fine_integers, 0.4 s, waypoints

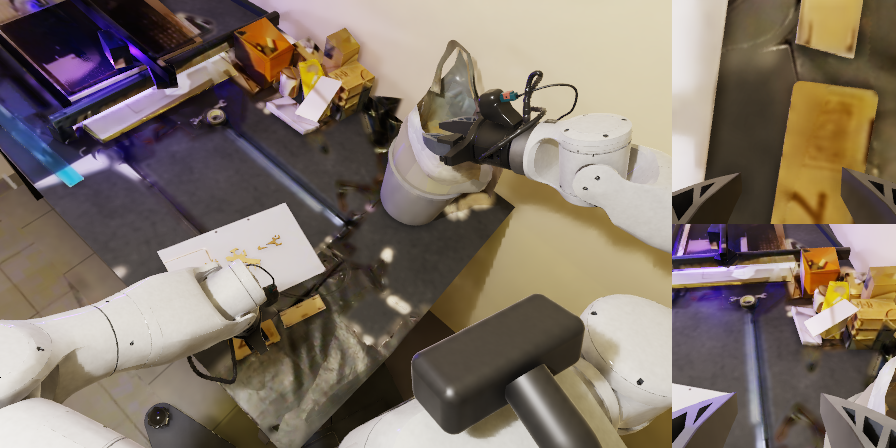R 403 -272 397, 79 21 -58, 25 -97 0, 42. L 319 89 38, 6 -16 -99, -98 -22 -3, 60. Camera 68 182 940, 38 -35 -86, -43 -89 17
40345,-27185,39676,-26718,-3448,-13735,4233,31886,8894,3848,23734,-19121,2298,6002

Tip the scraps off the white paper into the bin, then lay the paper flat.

44110,-21069,26889,-26895,-3356,-13271,4159,37430,12317,5145,27621,-13078,4613,6013
